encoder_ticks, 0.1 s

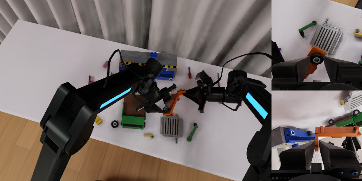R joints -6 140 97 -47 -57 -72, 456 -142 87, 8 85 -52, -93 25 27, 8. L joints -29 135 98 -40 37 -58, 376 -68 89, -14 -62 -77, -48 72 -49, 30. Camera 149 6 763, 38 7 -92, 20 -98 0
1979,3642,3155,1514,1396,1233,8,1720,3586,3160,1591,2468,1384,30

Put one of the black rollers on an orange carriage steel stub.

1980,3642,3155,1514,1399,1233,0,1720,3583,3155,1598,2467,1378,42
